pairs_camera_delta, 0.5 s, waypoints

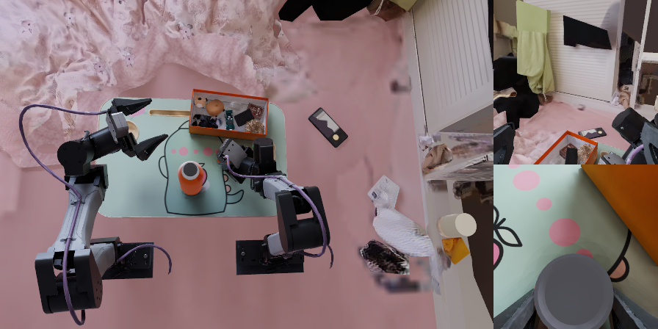R -64 -18 1176, -68 -26 68, 54 -80 24, 46. L -212 -103 843, 90 -42 8, 43 89 -17, 88. Camera 1164, 13 -23 -96

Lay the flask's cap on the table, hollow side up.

R: position x=+1 y=+12 z=+7 rotation rx=-2.1 ry=+0.2 rz=+0.2 grip=-45 | L: grip=+1
